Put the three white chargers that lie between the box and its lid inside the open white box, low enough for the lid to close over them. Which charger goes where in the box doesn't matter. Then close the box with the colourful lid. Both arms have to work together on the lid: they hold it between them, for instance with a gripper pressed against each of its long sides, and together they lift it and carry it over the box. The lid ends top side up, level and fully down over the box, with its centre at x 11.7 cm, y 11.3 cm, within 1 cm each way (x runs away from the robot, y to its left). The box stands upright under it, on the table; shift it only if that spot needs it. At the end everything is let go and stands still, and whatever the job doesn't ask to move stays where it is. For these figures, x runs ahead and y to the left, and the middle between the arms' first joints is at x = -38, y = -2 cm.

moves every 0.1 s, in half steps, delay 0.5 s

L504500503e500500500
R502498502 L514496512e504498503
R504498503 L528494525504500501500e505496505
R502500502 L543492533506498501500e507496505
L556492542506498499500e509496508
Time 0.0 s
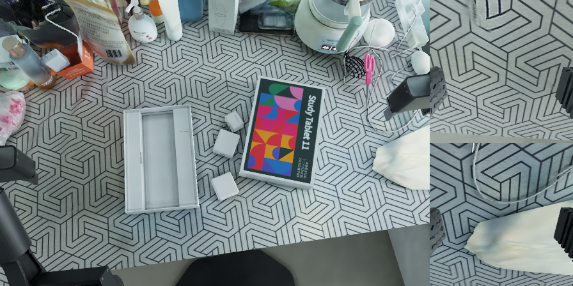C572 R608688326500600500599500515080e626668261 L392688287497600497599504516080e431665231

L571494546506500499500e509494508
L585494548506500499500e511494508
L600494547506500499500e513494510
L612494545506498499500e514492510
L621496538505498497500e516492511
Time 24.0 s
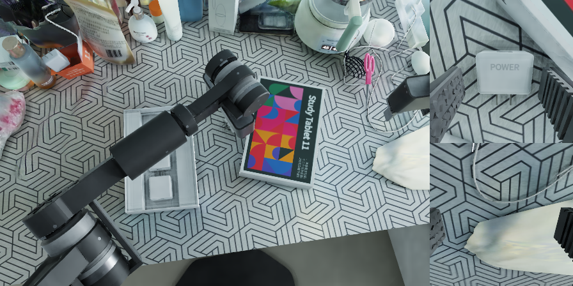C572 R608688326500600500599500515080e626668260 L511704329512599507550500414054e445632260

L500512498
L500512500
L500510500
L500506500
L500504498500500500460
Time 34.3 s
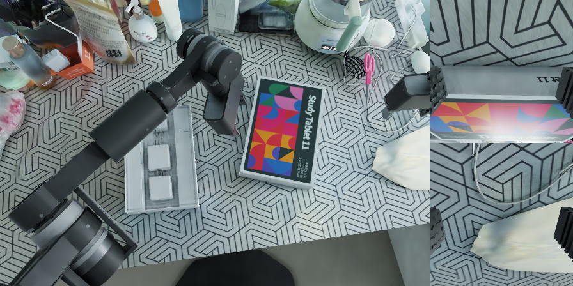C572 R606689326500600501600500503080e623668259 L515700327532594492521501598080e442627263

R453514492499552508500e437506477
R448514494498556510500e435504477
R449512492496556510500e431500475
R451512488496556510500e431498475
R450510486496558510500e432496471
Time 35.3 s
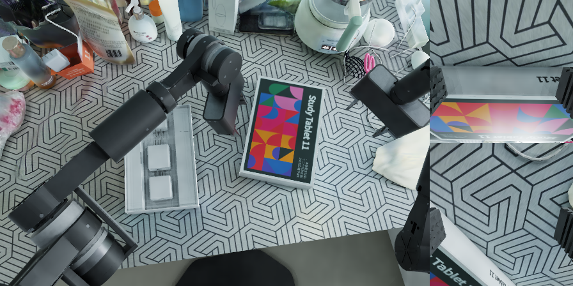C572 R585695324491599505556509418080e593670249 L515700327532594492521501598080e442627263

R466506482493542505500e453486478
R470504485493538505500e459486481
R476504486493532503500e464486484
R482504487493524503500e472488487
R485502491496518501500e479492491
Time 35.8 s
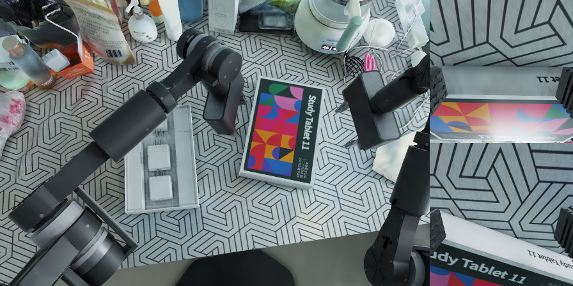C572 R575698319488599504505505400080e577667242 L515700327532594492521501598080e442627263

R493500495498510500500e487496494
R496500497e494498497
hold
hold
hold
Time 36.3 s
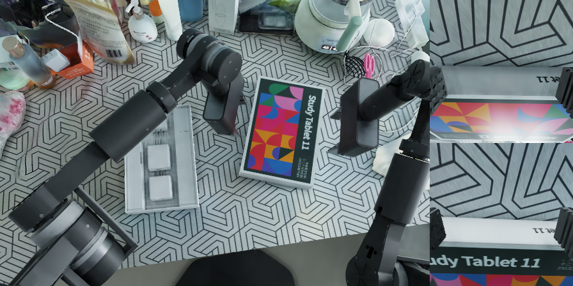C572 R570699317487599502480500402080e570665239 L515700327532594492521501598080e442627263

hold
R498508502 L502508500
R494516501 L502514500
R496514499e539522498 L502512498
R498512500e553530501 L502512498
R508518501 L502514500
R502516498 L502514500
R498514498e542520501 L502512498
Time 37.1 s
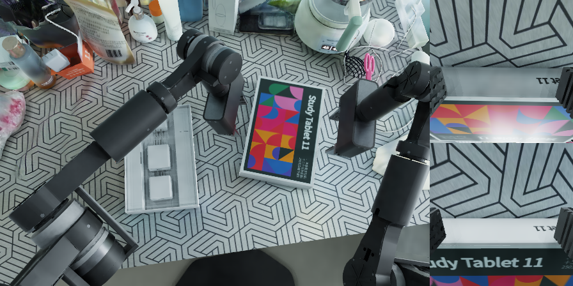C572 R570700317487599502479500402080e570665238 L515701327533594492521501598080e442627263

R500512500e556524505 L502512498e496498501
R510512502 L502510498e495498503
R502510500 L498508500
R500506500e537512506 L500504500
R498504500e547514508 L502504498
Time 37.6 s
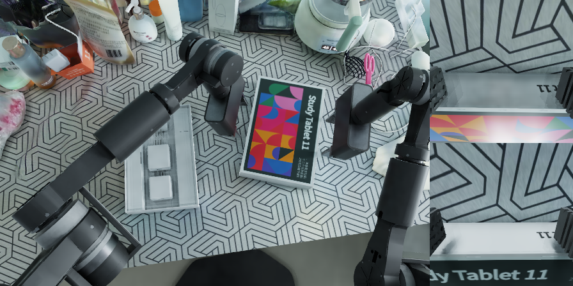C572 R567704317486599502479499402080e578669238 L516704327533594492521501598080e444627263

R506508503 L504506499
R500506502 L504506499
R496504501e528506505 L504506499
R496504499e533508507 L504504499
R504504503
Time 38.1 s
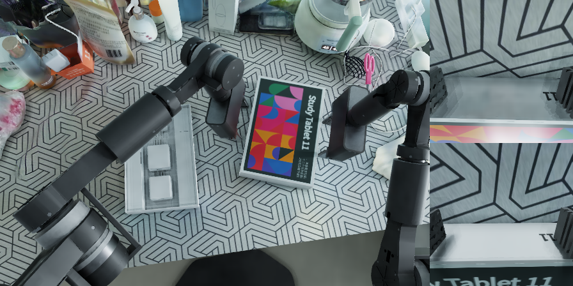C572 R568706316487599502479499402080e586672239 L517706327533594492521501598080e444627263

R500502502 L504500501
R496500501 L504502499
R496502501e523504506 L502502500e500504498
Re529506507
R504500503 L500500500e501506496
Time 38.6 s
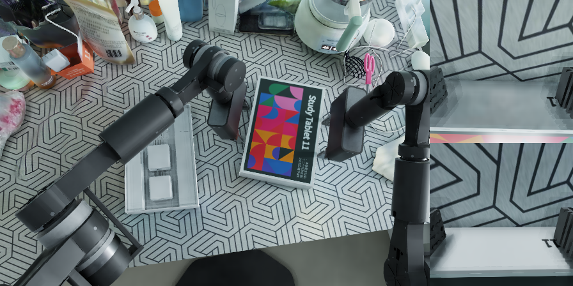C572 R567707316487599502479499402080e592674240 L518707327533594492521501598080e445626263

R498500502 L502500498e500506498
R496500501 L506500499
R496500499 L504500499
R496500501e519502505 L502500500e500506498
R496500501e521502508 L504500501e500506498
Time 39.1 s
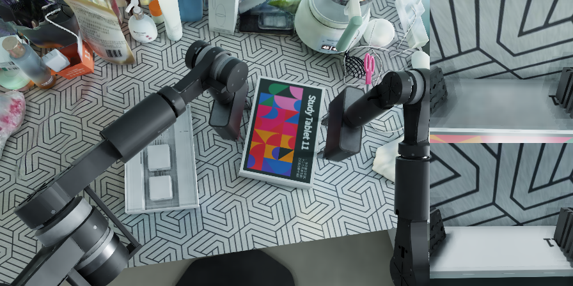C572 R566707317487599502479499402080e595674241 L518708327533594492521501598080e445624264

L502498500e501508496
Le499512496
Le499512496
Le499510496
Le499510496
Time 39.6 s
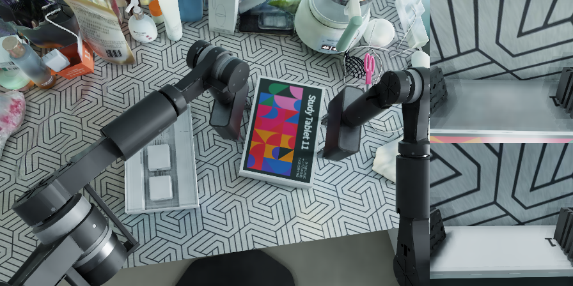C572 R566708317488599502479499402080e596674242 L518708327532594492522501598080e445623264

R496498501 L504498499
R494498501 L509498497
R494490501 L506490499
R496480499 L502480500e497514493
R486470498 L492470499e481528493
R476462498e499492518 L489462492
R466456496e495488519 L477460492
R462456496 L465458492
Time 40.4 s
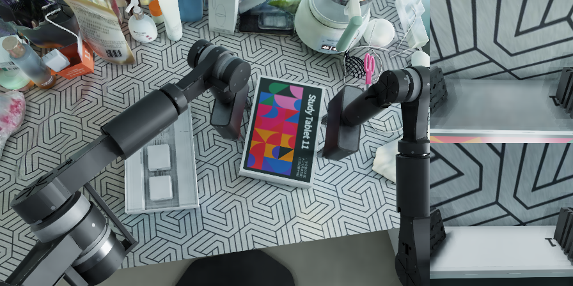C572 R566707317488599501479499402080e597674244 L518707327531595492521501598080e444622265

R463462494 L468466495
R468468495 L476474496e473518493
R482482499e502496511 L490486496e489516494
R492494501e511500506 L502496498
L504498499
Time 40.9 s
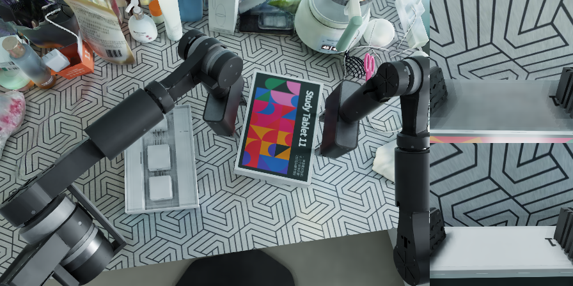C572 R560698316489599501479498402080e596672247 L513697326531595492521501598080e438626264

L507498497
L504498499
L504498499
L504498499
L504498499
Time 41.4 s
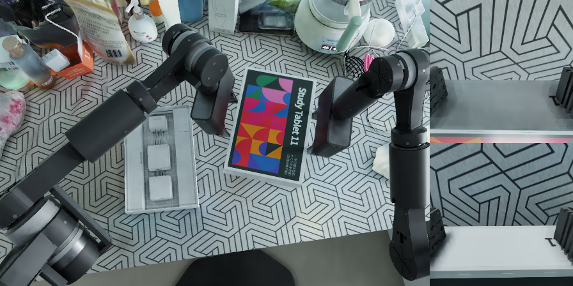C572 R557694315488599501478499402080e593670249 L509694325531595493522501598080e431629264

R486498500 L495498495500498498500
R476500498502498502500 L483500491500496498500
R470498495502496502500 L475502490
R470498495e502494511 L475500490500496500500
R470498497500496500500e506494515 L477500490500494500500
R474498498 L477500490498494498500e480528485
R476498498500496500500 L479502491e486526486
R474498498 L484502489498496498500
R472498497500496500500 L479500491
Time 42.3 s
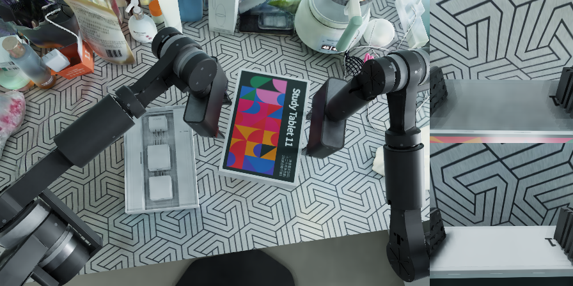C572 R551694314488599502481499402080e592669249 L503694323531595494519500598080e426632262

R468498497e502492512 L475500490500494500500
R468496497500496502500e506492515 L475500490
R474498498500496500500 L477502490500494498500
R472498497500496500500 L477500490
R474496498 L479500491
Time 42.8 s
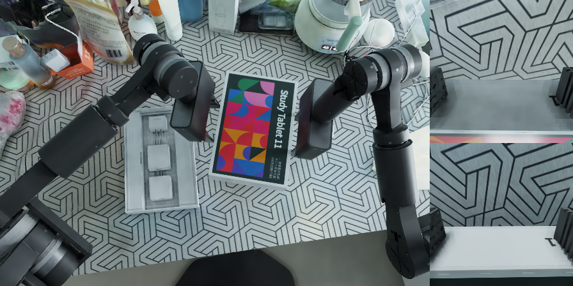C572 R545694314489599501484499401080e591668251 L497694321532595495516500599080e420637259

R474496498502498500500 L481500493498496500500e492518487
R470498495502496500500e500492512 L479500491e490522484
R470498495e503490517 L480502489498494498500
R474498500500496500500 L477500490500494498500
R470498497500496500500 L477500490500494498500
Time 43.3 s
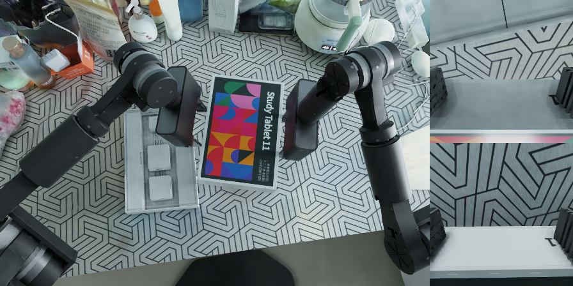C572 R539694313489599500487499401080e590666253 L491694319533594496513500599080e413641257

R470496497500496500500 L477500490
R472496495 L481502491
R474498496500498502500 L481500493500496500500
R470498497500496502500e501490516 L477500490
R468496497e501486520 L477500490498496498500e486516484
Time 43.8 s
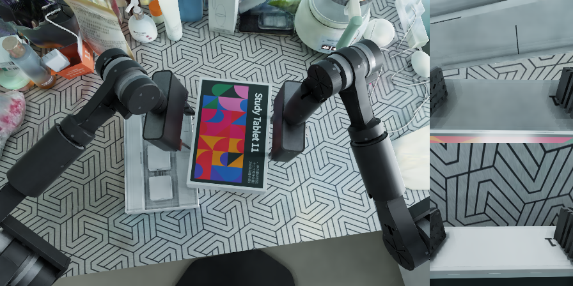C572 R532694313489599500490499400080e589664255 L484694317533594497510500600080e409644253

R474496500502496498500 L477500490498494498500e486516484
R470498497500496500500 L480500489
R468498495500496500500 L475502490500494500500
R474496498 L481500493
R474496498500496502500e501488516 L481500491
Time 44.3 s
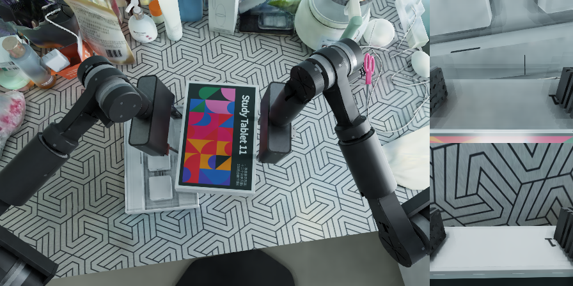C572 R526694312489599499493499400080e586662257 L477694315533594498507500600080e403647250

R470496495e503486521 L479500491498496498500
R472498499502496498500 L477500490500494498500
R470498497 L477500490
R468496495500496502500 L475502490498496500500
R468496495e493484515 L475500490498494500500
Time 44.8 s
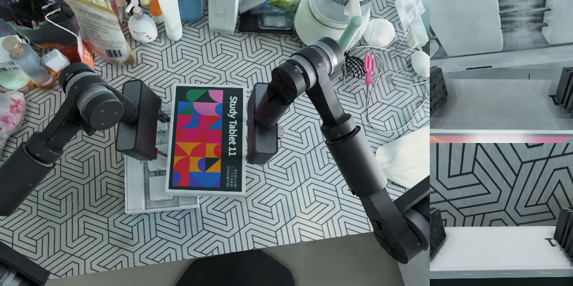C572 R519694311489599499496499400080e583659259 L471694313533594499504500600080e398649247

R474496498500496500500e499484518 L481500493
R478496500 L483500493
R472496497500496500500 L479500491500496498500
R468496495 L477500490500494498500
R468496495502496502500e491482515 L475502490
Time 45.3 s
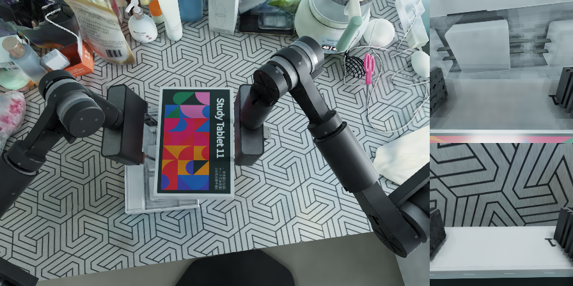C572 R512694310490599499500499400080e581656262 L463694310533594500500500600080e392651243

R468496495e497480518 L477500490500496500500
R474498500500496498500 L479500491500494500500
R474496498 L483500491
R474494496500498502500 L483502493498496498500
R476498496e498484514 L483500493
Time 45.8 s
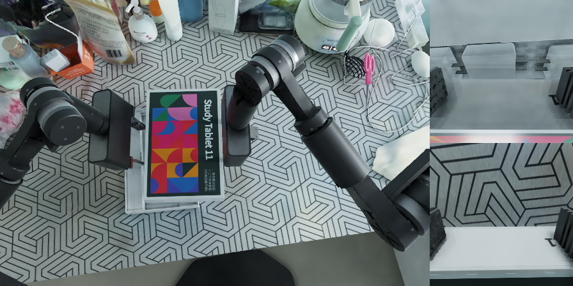C572 R505694310490599499503499400080e578652264 L457694308534594502497499600080e387652239

R478498496500498500500e499482516 L487500494
R484498499 L489500494500496500500
R482496499502498500500 L491500494
R482496497 L491502494
R482498497500498502500e502486514 L493502495500498498500
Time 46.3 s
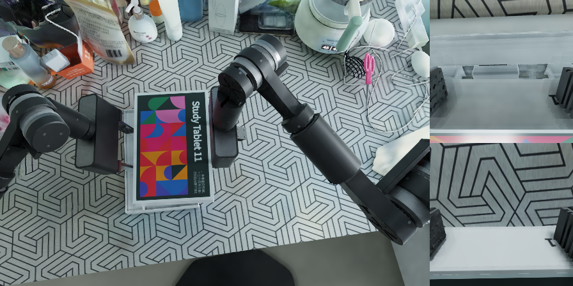C572 R500694309490599498505499400080e576649266 L451694306534594502495500600080e383653236

R484498497e505484517 L493500495
R489496502 L494500497498496500500
R488496498 L496500497
R488498498 L496500497
R488498498500498500500 L496500497
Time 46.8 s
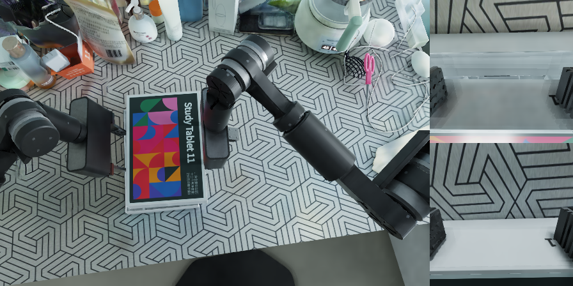C572 R496695309491600498507499400080e575645269 L448694305534594503493499600080e381653234

R488496498e504486515 L498500498
R490496498e507486517 L498500498
R494498501 L498498498
R492498499 L500498498
R492498499 L500500498500498498500
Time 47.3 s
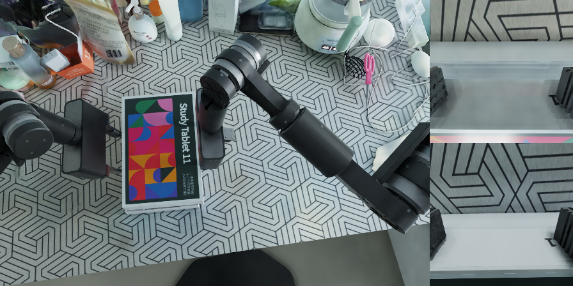C572 R495695309491600498508499400080e575643271 L446694305534594503492500600080e379654233

R492498499 L498500498
R490496498e506488513 L499500496
R492496499e508486515
R497498504 L504502499e492494501
R496502499 L504504499e492494501
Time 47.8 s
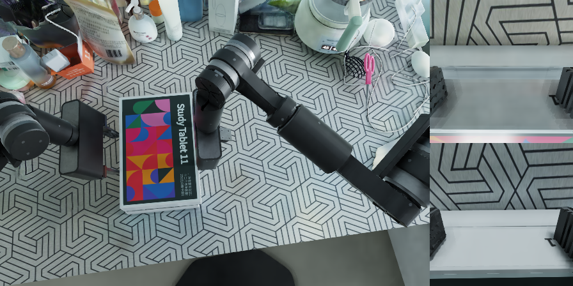C572 R493695309491600498509499400080e575641273 L445694304534594503491500600080e378654232

R496502497 L502504498
R496502499 L504504499
R496502499e508492511 L504504501
Re510490512 L504502501
L504500499
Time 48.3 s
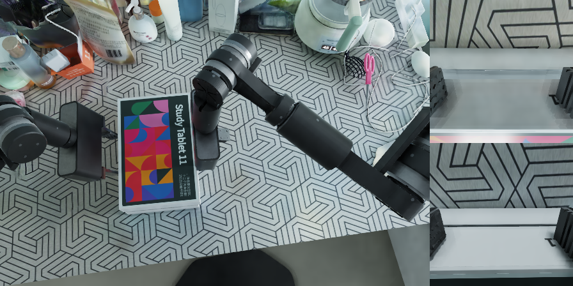C572 R493695309491600498509499400080e575639274 L444695304534594504491500600080e377653231

R496498499 L504500499
L504500499
R496498499 L504498499
R496498499 L504498499
R496498499 L504500499
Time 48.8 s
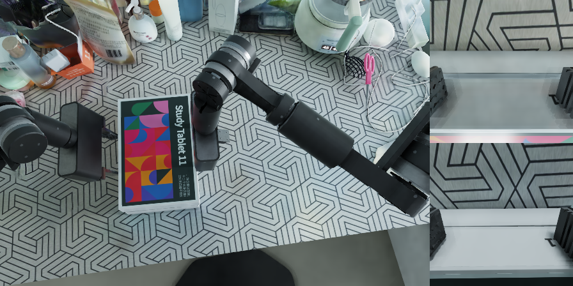C572 R492696308491600498509499400080e576638275 L444696304534594503491500600080e377653231

R496496499 L504500501
R496498499 L504498501
R496498499 L504498499
R496498499 L504500499
R494498499 L502502498
R492500497498500502500 L502504498498498498500
R494504497 L502508498496498499500
R496508499496500499500 L502510498496500499500
R496506499e499488508 L504508501
R495500495 L505504497
R499498494 L505500493
R497500491 L505500493
R495500493 L505500493
R497502495 L505502495
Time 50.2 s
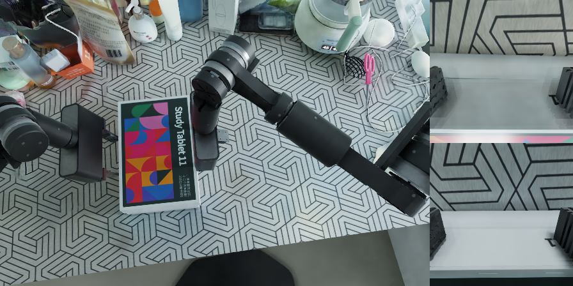C572 R492698308492600496509497401080e576638276 L444698303535594501491502600080e377654231

R496502497502500502500 L503506496
R496502497e509496508 L504506499502500498500
R498504500504500501500e509494510 L504504499
R500502502 L504504499
R496502499 L504504501502498500500
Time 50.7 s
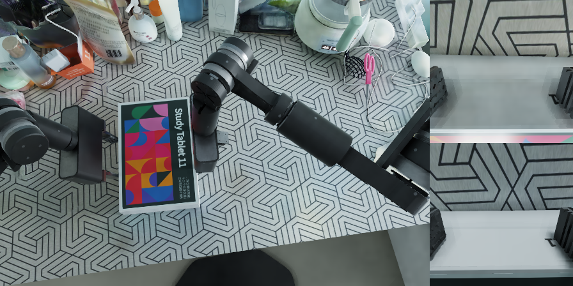C572 R492698307492600496510497401080e577637276 L444698302535594502491502600080e377654230

R496502501 L504504501
R496502501 L504504499e494494501
R494502499 L504502501e493494503
R496502499 L502504502
R496502501502502502500 L504504501
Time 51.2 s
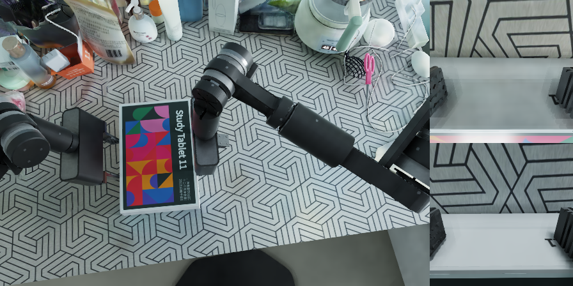C572 R492700307492600498509499400080e578637277 L444700302535594504491500600080e376655229

R496502501 L504504501
L504502501
R496500499
R496498499e503492507 L504500499
Re503492507 L504500499
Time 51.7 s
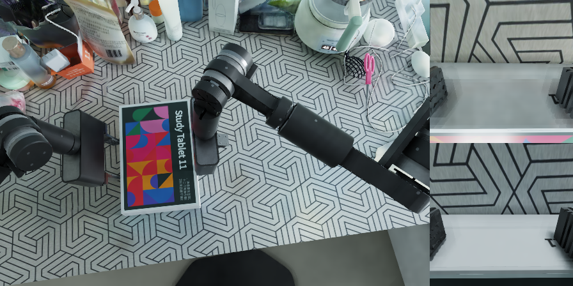C572 R492701307491600499510499400080e578637277 L444701302535594504490500600080e376655229

L504500501
L504500501
L504498499
L504498499
L504500499
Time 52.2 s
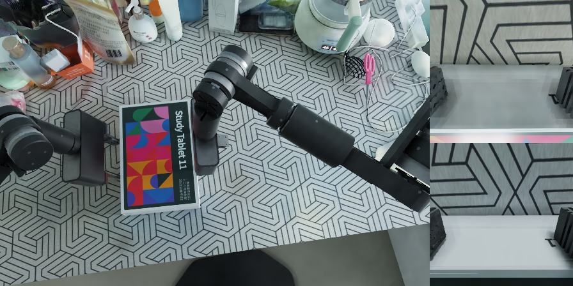C572 R492701308491600499510500400080e578637277 L444702303535594504490500600080e376655229

R496504499 L504504499
R496508499 L504508499502500500500
R496508497502500502500 L504508499
R496508497 L504508499
R498508498 L504506499
R498506500 L504506499
R496506499 L504506499500498502500
R496504499 L504502499
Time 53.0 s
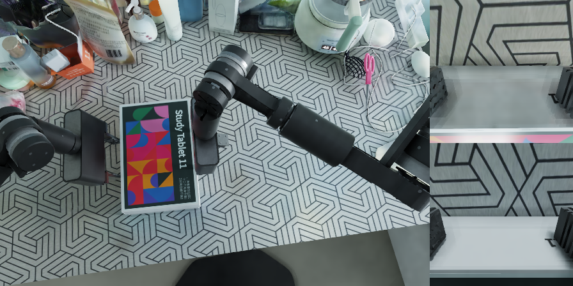C572 R492702308491600500509501400080e579637277 L444702303534594505491498600080e376655228

R496502497 L506502499
R496502497502500502500 L506504499
R496504499 L504504499
R498504500 L504504499
R496502497 L504504499
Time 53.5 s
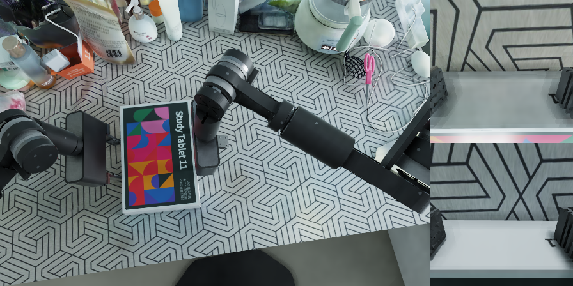C572 R492704308490600500510501400080e579638277 L444704303533594505490498599080e376655228

R496502497 L504504499
R496502499 L504502499
R496502499 L504502499
R496502499 L504504499
R496502497 L504504499e494494501
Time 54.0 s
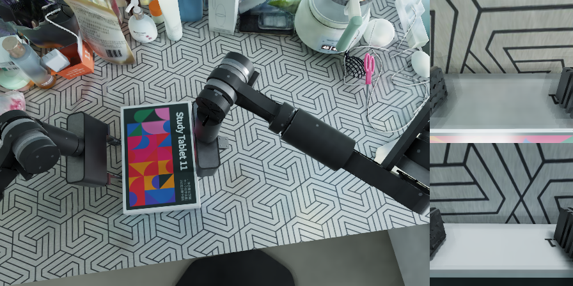C572 R492705308490599501510502400080e580639277 L444705303533594505490498600080e376656228

R496502497e505496505 L504504499e492494501
Re505496507
R498500502 L504502501
R496502499 L504504501
L504502499
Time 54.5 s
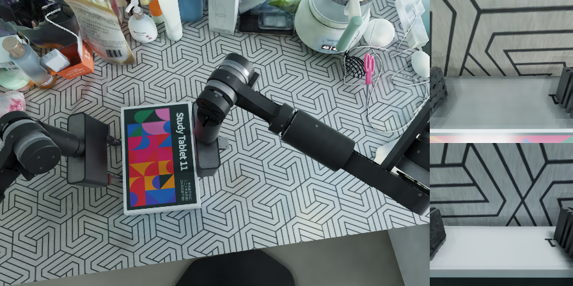C572 R492707308490599501510502401080e580639277 L444706303533594505490498599080e376656228

L504500499
L504498499
L504498501
L504500501
L504500499
